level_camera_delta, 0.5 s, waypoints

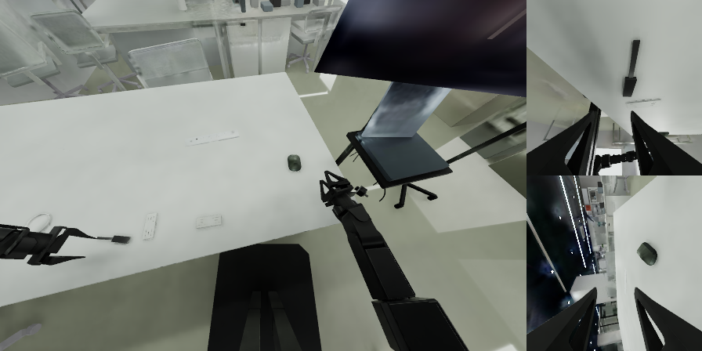R 239 486 262, -29 16 94, 1 99 -17, 54. L -595 562 31, 43 90 -4, 8 1 100, 54. Base. Camera 650, 1 87 49, 100 -1 0

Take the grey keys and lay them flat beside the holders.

R499499501500500500502 L493484488500501500501 B500500500
